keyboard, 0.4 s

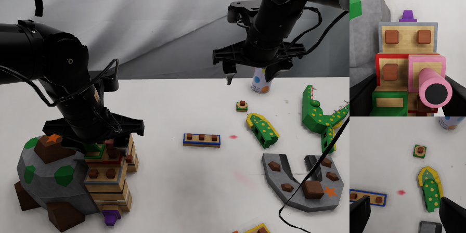R 143 278 419, 0 93 36, 100 -1 3, 75. L -146 339 283, 1 99 17, 100 0 -4, 63. Camera 471, -3 68 73, 100 5 0

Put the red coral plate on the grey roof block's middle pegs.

L> d27 r8 w3 i2 e1 l5 x12
